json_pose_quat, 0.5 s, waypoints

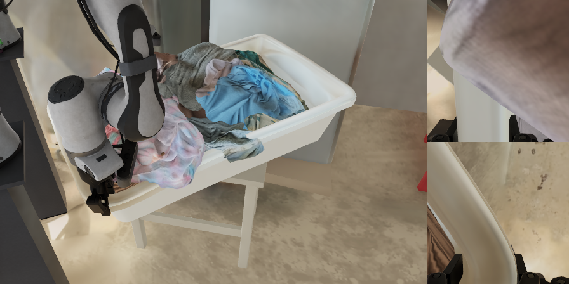R 233 -438 179, 6 4 -100, -38 -92 -6, 53. L 416 97 191, 0 -2 -100, 16 -99 2, 46. Camera 250 -1094 901, 28 70 -65, 93 -36 1
{"right": {"position": [0.233, -0.438, 0.179], "rotation": [0.024, -0.980, 0.196, -0.024], "gripper": 0.053}, "left": {"position": [0.416, 0.097, 0.191], "rotation": [0.008, 0.997, 0.081, -0.003], "gripper": 0.046}}

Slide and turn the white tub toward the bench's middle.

{"right": {"position": [0.178, -0.386, 0.186], "rotation": [0.031, -0.976, 0.216, 0.011], "gripper": 0.012}, "left": {"position": [0.463, 0.103, 0.211], "rotation": [0.017, 0.998, 0.045, 0.040], "gripper": 0.005}}
